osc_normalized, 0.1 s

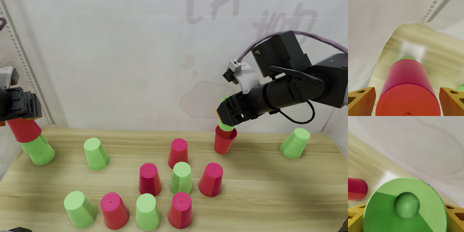R 309 -124 169, 54 32 -78, 51 -86 0, 59. L 299 401 165, 38 12 -92, 29 -96 0, 62. Camera -84 56 544, 70 -6 -71, -6 -100 2

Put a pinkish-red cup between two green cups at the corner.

[0.000, 0.000, 0.000, 0.000, 0.000, 0.000, 0.01, 0.000, 0.000, 0.003, -0.002, 0.000, 0.004, 0.22]
